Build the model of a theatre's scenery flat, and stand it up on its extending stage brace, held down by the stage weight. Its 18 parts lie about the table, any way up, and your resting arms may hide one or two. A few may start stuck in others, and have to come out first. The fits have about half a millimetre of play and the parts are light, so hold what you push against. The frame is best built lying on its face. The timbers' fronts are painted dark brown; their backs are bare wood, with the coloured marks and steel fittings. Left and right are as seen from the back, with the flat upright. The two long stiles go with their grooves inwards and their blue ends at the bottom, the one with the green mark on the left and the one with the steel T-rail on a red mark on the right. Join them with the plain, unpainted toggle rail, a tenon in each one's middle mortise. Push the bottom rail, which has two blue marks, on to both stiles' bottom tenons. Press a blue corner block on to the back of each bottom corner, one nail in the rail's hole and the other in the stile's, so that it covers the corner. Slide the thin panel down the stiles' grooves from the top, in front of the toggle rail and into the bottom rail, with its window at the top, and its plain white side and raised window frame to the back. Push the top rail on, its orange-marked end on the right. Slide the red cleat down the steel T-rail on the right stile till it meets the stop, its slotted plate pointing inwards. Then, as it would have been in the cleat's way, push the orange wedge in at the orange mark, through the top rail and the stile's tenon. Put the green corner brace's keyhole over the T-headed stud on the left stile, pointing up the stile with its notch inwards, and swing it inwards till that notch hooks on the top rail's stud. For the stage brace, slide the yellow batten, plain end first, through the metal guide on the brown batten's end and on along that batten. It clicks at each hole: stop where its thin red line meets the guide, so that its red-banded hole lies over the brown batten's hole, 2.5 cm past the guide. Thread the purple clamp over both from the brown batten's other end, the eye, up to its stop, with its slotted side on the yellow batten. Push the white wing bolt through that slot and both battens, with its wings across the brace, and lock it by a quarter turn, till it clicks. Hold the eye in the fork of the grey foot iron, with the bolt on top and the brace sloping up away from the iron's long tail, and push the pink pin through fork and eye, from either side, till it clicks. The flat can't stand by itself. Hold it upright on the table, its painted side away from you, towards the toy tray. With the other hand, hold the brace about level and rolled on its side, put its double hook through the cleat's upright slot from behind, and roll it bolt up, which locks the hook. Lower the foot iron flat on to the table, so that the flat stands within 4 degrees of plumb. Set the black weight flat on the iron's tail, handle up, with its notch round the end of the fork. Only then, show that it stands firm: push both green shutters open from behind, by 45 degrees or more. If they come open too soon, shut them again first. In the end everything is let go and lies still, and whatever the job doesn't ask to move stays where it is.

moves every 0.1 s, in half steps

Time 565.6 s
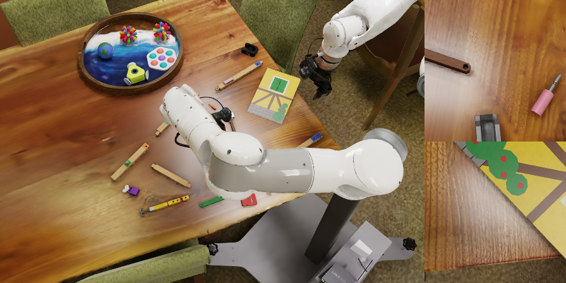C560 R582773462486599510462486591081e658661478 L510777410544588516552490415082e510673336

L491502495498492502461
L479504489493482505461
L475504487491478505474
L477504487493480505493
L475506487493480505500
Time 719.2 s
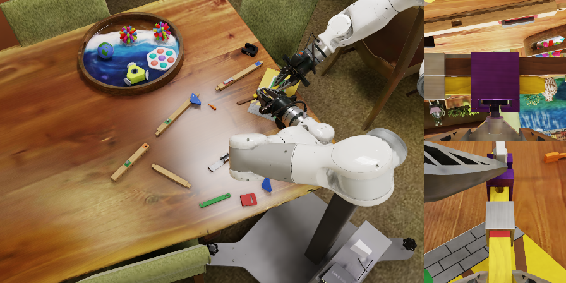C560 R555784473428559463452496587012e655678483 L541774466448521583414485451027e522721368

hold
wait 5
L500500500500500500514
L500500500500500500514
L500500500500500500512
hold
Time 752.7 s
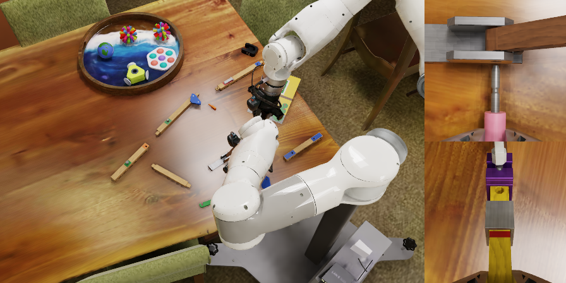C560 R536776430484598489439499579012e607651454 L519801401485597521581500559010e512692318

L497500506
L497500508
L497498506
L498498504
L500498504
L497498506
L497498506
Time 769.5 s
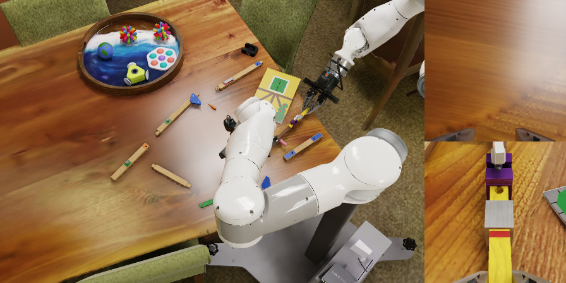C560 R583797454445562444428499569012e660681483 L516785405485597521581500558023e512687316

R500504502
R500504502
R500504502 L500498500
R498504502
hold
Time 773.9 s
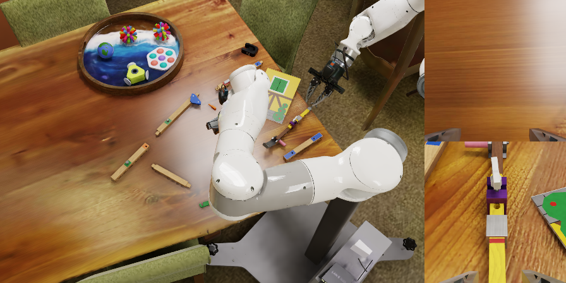C560 R587789459445563445428499570023e667676481 L507769416479596519591512539038e510679327

hold
hold
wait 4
L500500504e500498504
L494504513500502500500e499498510
L489508525502504502500e498496520
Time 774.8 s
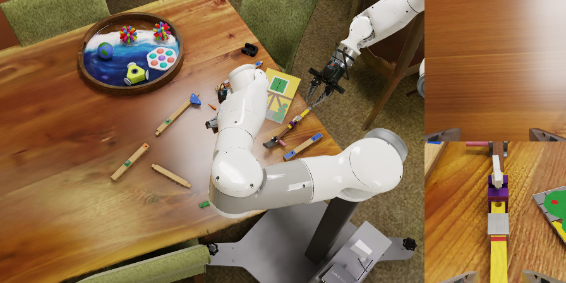C560 R587789459445563445429500570023e667676481 L506770419479596520591512539038e510679330

L486514535504508502500e497494528
L482520546503510504500e496492536
L473520555505512507500e496490546
L474524561505516507500e498490550
L470526563503520508500e501490557
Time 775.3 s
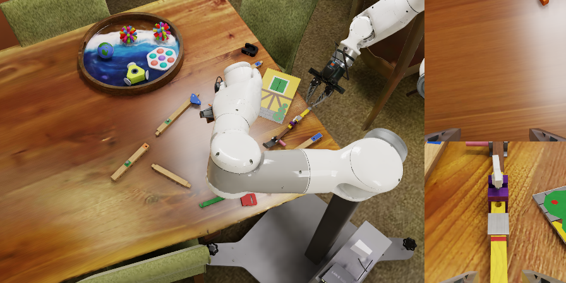C560 R587789459445563445429500570023e667676481 L502775431478594526594514530038e509677339

L468526565501524512500e504488565
L466526562498526514500e508488567
L468526561496530514500e512488570
L467526556494534515500e516488570
L466524550490536517500e519488573
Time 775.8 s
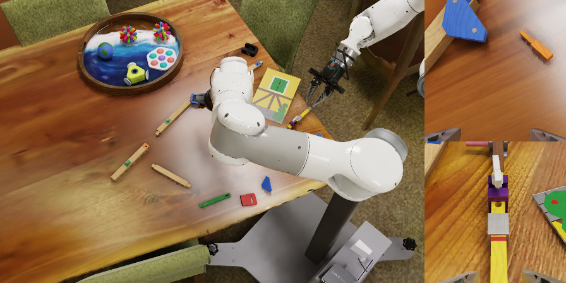C560 R587789459445563445429500570023e667676481 L494782449475592531596526499038e512674358

L465520540484538518500e524490571
L462514532481538520500e526490570
L461508525479536520500e529490564
L458504515475534521500e531492562
L454496511473532521500e533494558
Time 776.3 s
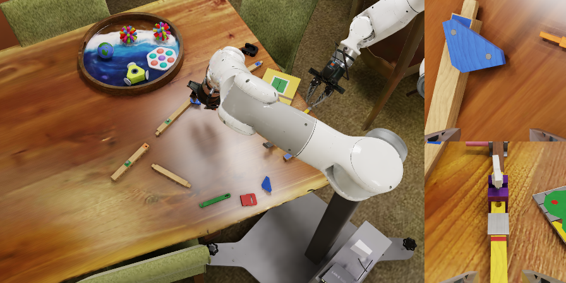C560 R587789459445563445429500570023e667676481 L485786456469592523584538461038e519672375

L455488505473528521500e532494552
L453480502475524521500e531494544
L460476501478520519500e529496540
L462472499480514518500e526496533
L468474500482512516500e523498527
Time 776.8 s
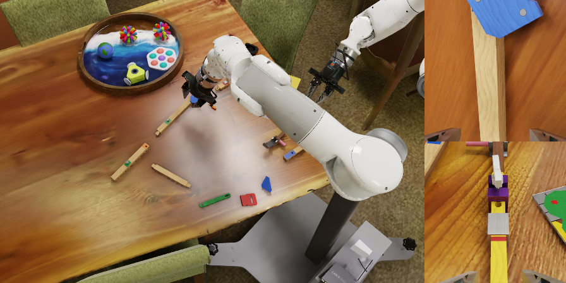C560 R587789459445563445429500570023e667676481 L476781456457590510568539438038e526671385

L476478501486508512500e516498518
L486486500493504507500e509498509
L494496499e504498502
hold
hold
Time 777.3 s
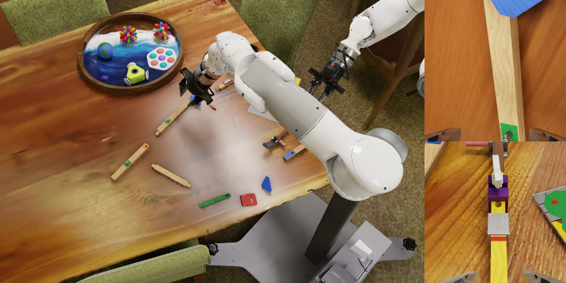C560 R587789459445563445429500570023e667676481 L473779456454588507564539434038e528671388

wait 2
L498510504500500500491
L497522506500500500491
L500522500500500500495
L498520502
L497524506
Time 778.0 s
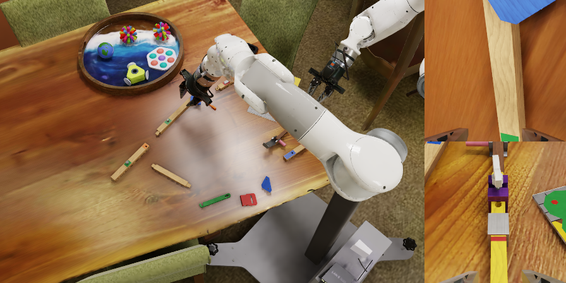C560 R587789459445563445429500570023e667676481 L472783457453588508564539434030e528674389

L497532506
L495530505
L493528505
L497526508
L498518504
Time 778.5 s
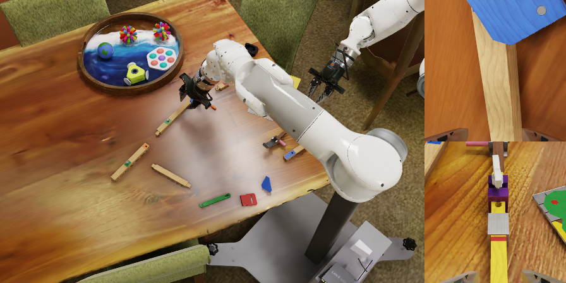C560 R587789459445563445429500570023e667676481 L472789459453588508564539434030e529681391

L498516502
L496518502
L500522502
L498518502
L498514502
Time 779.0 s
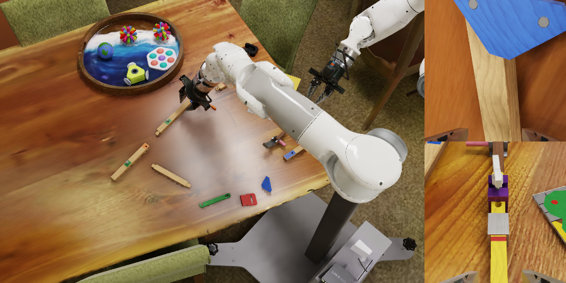C560 R587789459445563445429500570023e667676481 L471793460453588508564540434030e530685393

L498512500
L500510500
L500510498
L498510498
L498510498
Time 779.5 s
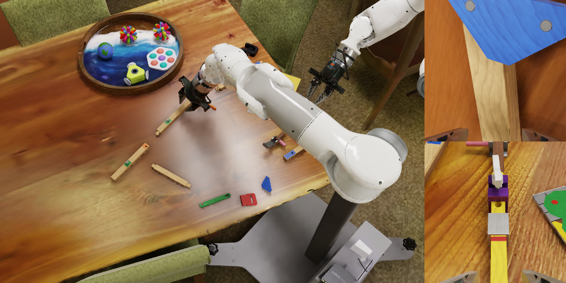C560 R587789459445563445429500570023e667676481 L470795460453588508564540434030e531687393

L500510500
L500510500
L498510498500498500500
L498510498
L498510500
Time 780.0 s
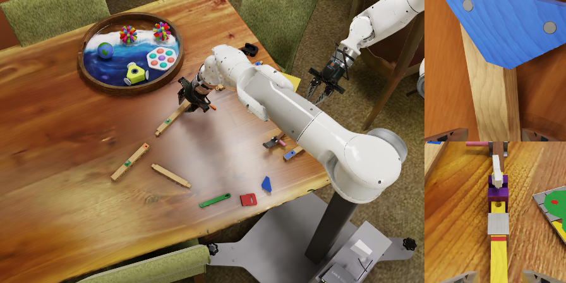C560 R587789459445563445429500570023e667676481 L470796460453588508564540435030e531689394

L500510500
L498510498
L498510498
L498510498
L498510500
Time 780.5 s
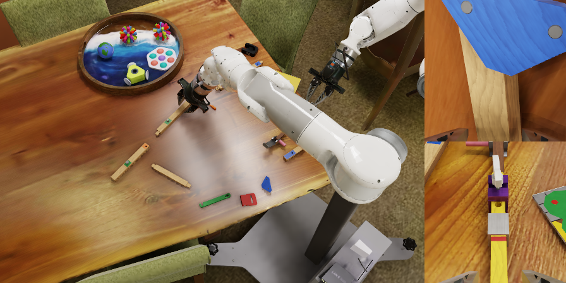C560 R587789459445563445429500570023e667676481 L469798461453588508564540435030e532691394

L498510498
L496510498
L496510498
L498510498
L498510498
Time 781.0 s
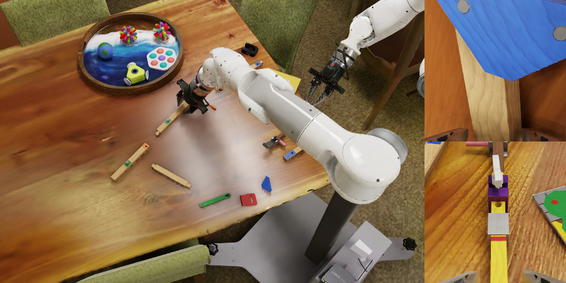C560 R587789459445563445429500570023e667676481 L468800461453588508564540435030e532693394

L498508498
L500504498
hold
hold
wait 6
L500502500498500500471
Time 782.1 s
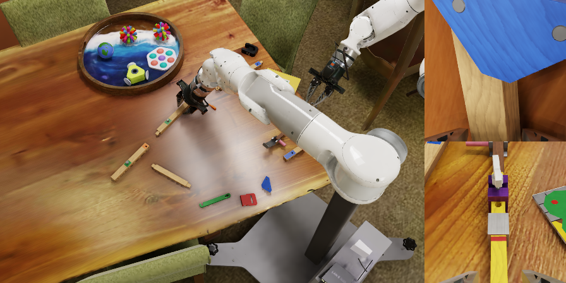C560 R587789459445563445429500570023e667676481 L468800460453588507564540435027e533694395

L500502500498500500471
L500500500500500500477
L500500500500500500477
L500500500500500498477
hold
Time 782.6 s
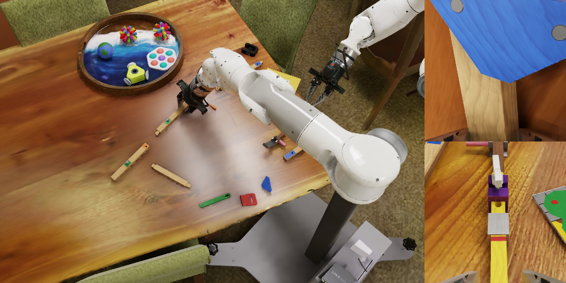C560 R587789459445563445429500570023e667676481 L468800461453588507564539434024e533693395

hold
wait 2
L502472498
L504444497
L520422486
L540422471500502500490
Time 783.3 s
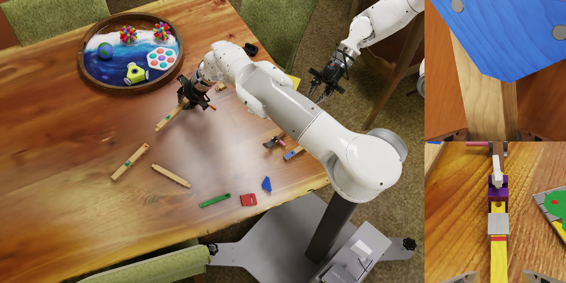C560 R587789459445563445429500570023e667676481 L471789457453588506565539435024e529681391

L559426459
L562426457500506500490
L562426457500506500490
L562426455
L537456476
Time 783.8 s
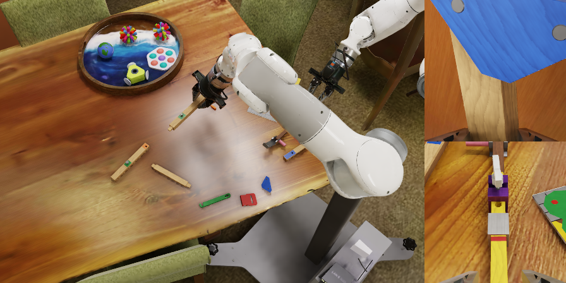C560 R587789459445563445429500570023e667676481 L485771446454588507564538433024e526660379

L512486497e509476495
Le509488505
L496494502
L496494502
L496494502
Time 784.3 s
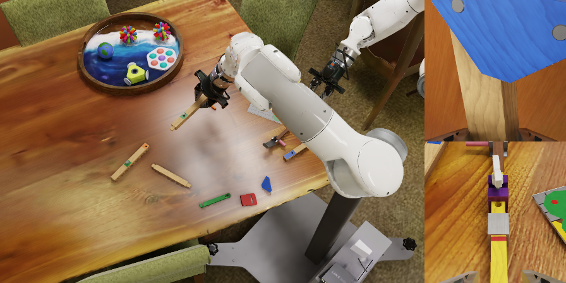C560 R587789459445563445429500570023e667676481 L486771446454589507563538433024e527657379

L498496502
hold
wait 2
L504504500500502500490e500498498
L520514500502504498490e502498500
L541528497502506496490e504496502
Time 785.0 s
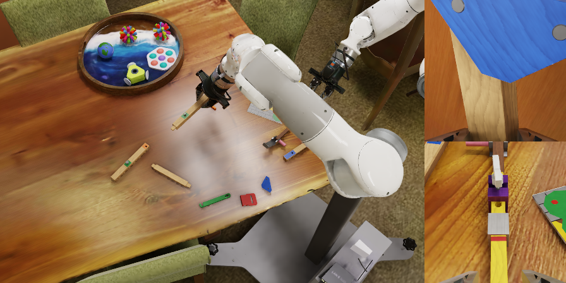C560 R587789459445563445429500570023e667676481 L487771447454588509562539432024e527657379

L558540491502508496490e507496507
L569550482502510496490e509496509
L578554471500510496490e511498511
L580554457500506496490e511498511
L577550447500504496490e513496512
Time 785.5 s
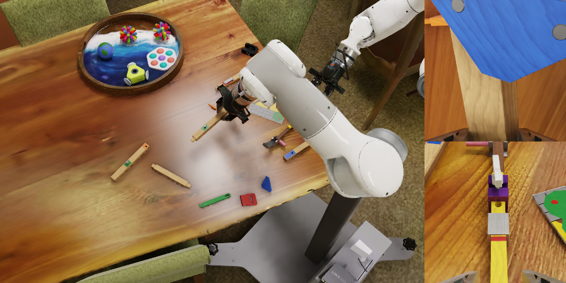C560 R587789459445563445429500570023e667676481 L506784440458589515559539430024e530656382

L570546434498504500490e513496512
L561538427e513498512
L554530422496500502490e511496511
L537520426494498503490e511498509
L528514435496500503490e509498509
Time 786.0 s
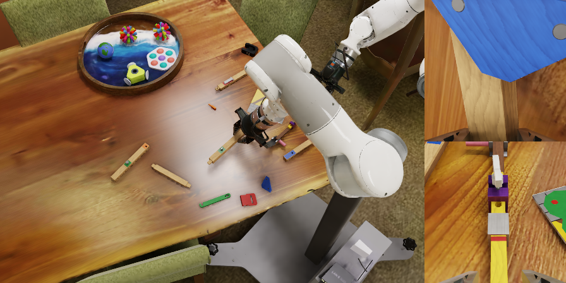C560 R587789459445563445429500570023e667676481 L519792423456589513558539428024e533655384

L518508448498500504490e507498505
L510504465e503500504
L505502489e502500502
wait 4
L500502500
L500506500
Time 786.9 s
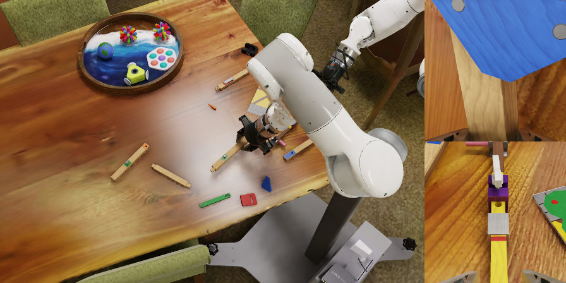C560 R587789459445563445429500570023e667676481 L521793417455588512557539428024e534655385

L500508500
L500508498e512500514
L500508498e514500514
L496506498
L498506500
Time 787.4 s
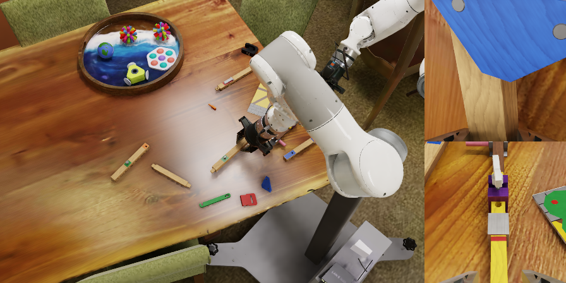C560 R587789459445563445429500570023e667676481 L521795417455588512557539428024e535655387

L500508500
L500510500
L498510498
L498508498
L500508500e509504511
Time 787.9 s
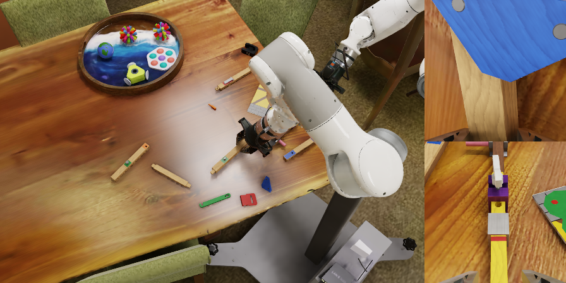C560 R587789459445563445429500570023e667676481 L521797417455589512558539428024e535657388

L500508500e509504511
L498508498
L498508498
L500508500
L500508500
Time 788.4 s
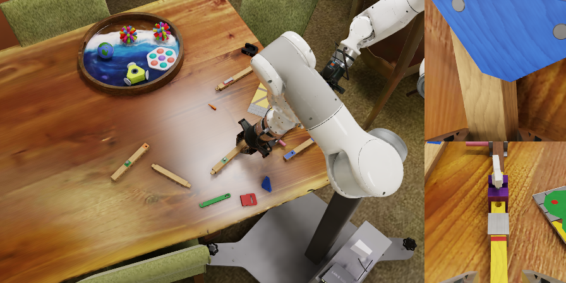C560 R587789459445563445429500570023e667676481 L521798417455588512557539428024e536658389

L500510500
L500506498
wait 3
L498504498
L498504498
L500506498498498500490
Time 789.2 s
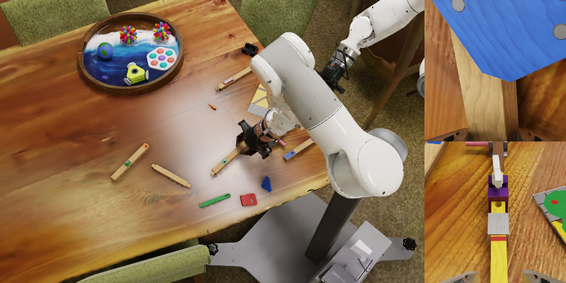C560 R587789459445563445429500570023e667676481 L521799417455588512558539428024e536659390

L500506500
L502506500
L502506500
hold
hold
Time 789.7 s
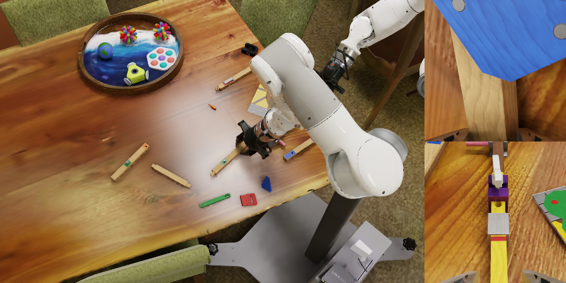C560 R587789459445563445429500570023e667676481 L521800417455589511558539428024e536660390

L500500500
hold
hold
L500498500
L502496500
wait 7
L500500500500500500514
L500500500500500500509
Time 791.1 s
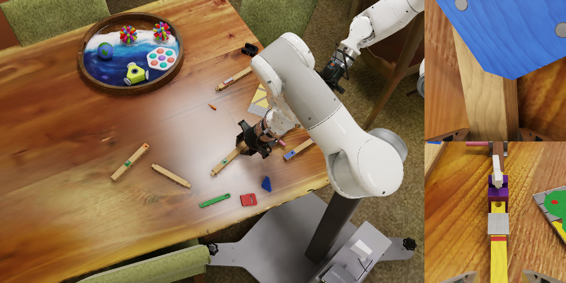C560 R587789459445563445429500570023e667676481 L521800417455589511558539428029e536659390

L500500500500500500507
hold
hold
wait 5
L510468497
L521438494
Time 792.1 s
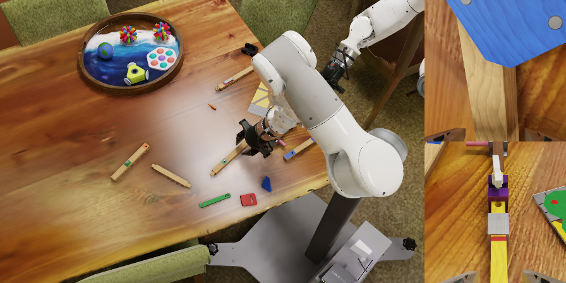C560 R587789459445563445429500570023e667676481 L522795416455589511558539428033e537655387

L501416490496508498500
L480408481493516495500
L450406478491522495500
L441414471487526492500
L434414466485526494500
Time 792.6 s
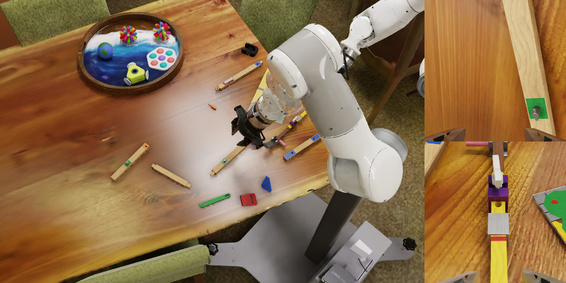C560 R587789459445563445429500570023e667676481 L516775413462592511547530417033e541636370

L432414466485526494500
L431414468487526494500
L427412471486524496500
L452448482492512499500
L476482495
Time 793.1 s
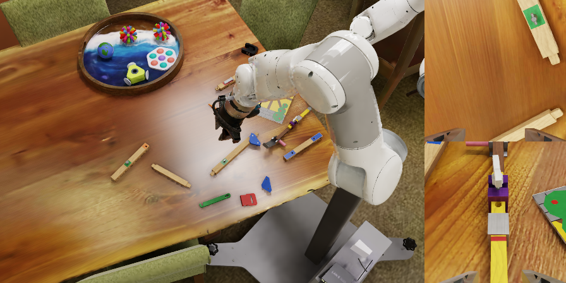C560 R587789459445563445429500570023e667676481 L502755406469595508529517406033e549625355

hold
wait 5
L497500506502502500500e496502500
L491502521504510498500e488506499
L481504542506520497500e476512501
L471506557508526497500e466520502
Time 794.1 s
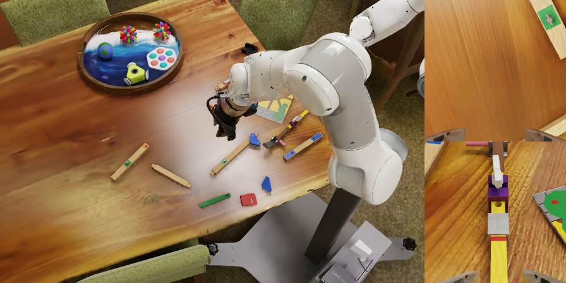C560 R587789459445563445429500570023e667676481 L499756411472595513519519404033e546627354

L464508564511532495500e457526503
L460512562509536495500e452532500
L452516549506538497500e446538499
L450524534503540494500e444542497
L444532509498538496500e444548495
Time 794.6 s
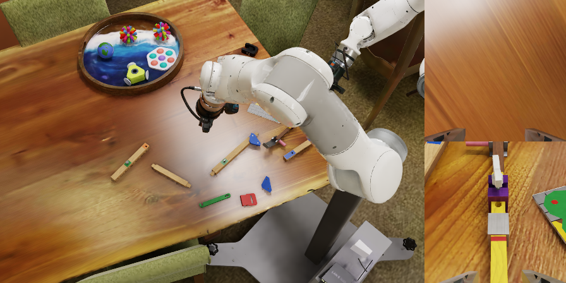C560 R587789459445563445429500570023e667676481 L489761423484595525484523404033e533636354

L439538485495536495500e446550494
L441546459489534495500e451552492
L435550434482530496500e455552491
L442550416479524493500e459550489
L445546407479518493500e465546486
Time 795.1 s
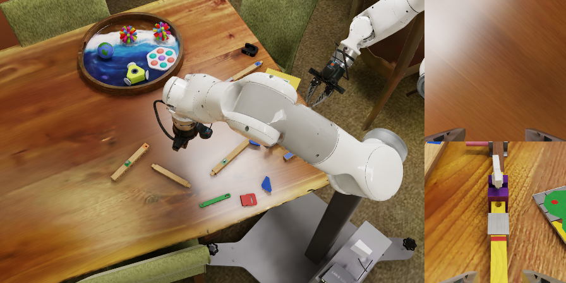C560 R587789459445563445429500570023e667676481 L475773407496599513458510410033e521648352

L451540405478514495500e471540486
L462534413480510496500e477534487
L474524434486508496500e485524492
L485514460492504497500e491514495
L494504485e496506498
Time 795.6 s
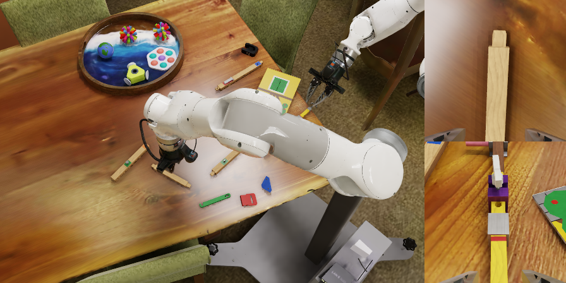C560 R587789459445563445429500570023e667676481 L468779390500600500451500413033e517655349

hold
hold
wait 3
L502512500
L504520497
L507526495
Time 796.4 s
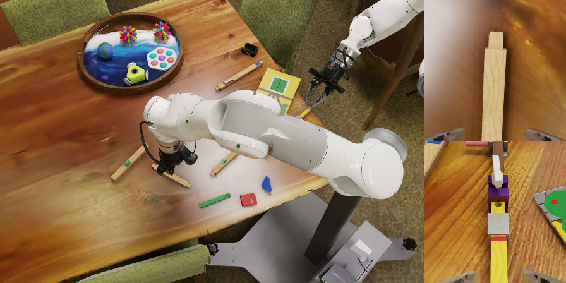C560 R587789459445563445429500570023e667676481 L468782389500600500451500413033e516656349

L510526497500502500500
L512528497
L510526497
L510526497
L508526497500502500500e498506514
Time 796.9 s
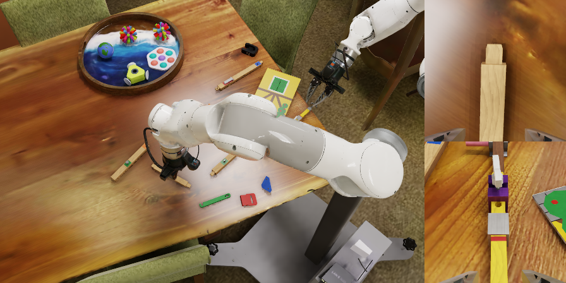C560 R587789459445563445429500570023e667676481 L470789388500600500450500413033e515659350

L508516499e500502514
L505514495
L504518497
L506518497
L506514499500502500500
